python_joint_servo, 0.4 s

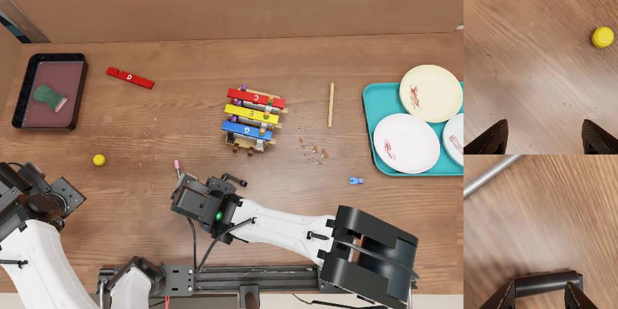R joints 68 110 65 -23 24 -2, 220 107 56, 51 17 -85, 80 -46 39, 35. L joints 46 63 49 -50 0 0, 181 434 160, 30 30 -90, 72 -70 0, 51. Camera 63 38 795, 33 2 -95, -2 -100 -3
right.servo_j([1.185, 1.914, 1.141, -0.409, 0.414, -0.027])
right.gripper.move(0.035)
left.servo_j([0.804, 1.102, 0.852, -0.879, 0.001, -0.004])
left.gripper.move(0.051)

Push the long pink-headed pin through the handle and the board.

right.servo_j([1.249, 1.949, 1.170, -0.484, 0.592, 0.470])
right.gripper.move(0.034)
left.gripper.move(0.052)
